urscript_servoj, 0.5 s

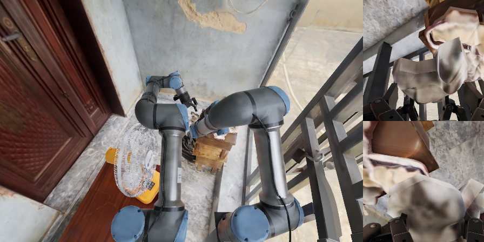R joints -73 -135 -107 -5 100 -204, 677 -99 173, 32 28 -91, -66 75 0, 56. L joints -91 -159 -37 -105 65 -36, 729 -54 208, -47 -42 -78, 66 -75 0, 82. Camera -103 27 1153, 63 0 -77, 0 -100 0
servoj([-1.2819, -2.3544, -1.8645, -0.0922, 1.7457, -3.5543]) # right
rq_move(92) # right
servoj([-1.5863, -2.7724, -0.6523, -1.8305, 1.1334, -0.6284]) # left
rq_move(15) # left

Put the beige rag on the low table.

servoj([-1.2819, -2.3553, -1.8650, -0.0919, 1.7460, -3.5544]) # right
rq_move(207) # right
servoj([-1.5940, -2.7644, -0.7007, -1.7875, 1.1309, -0.6367]) # left
rq_move(16) # left
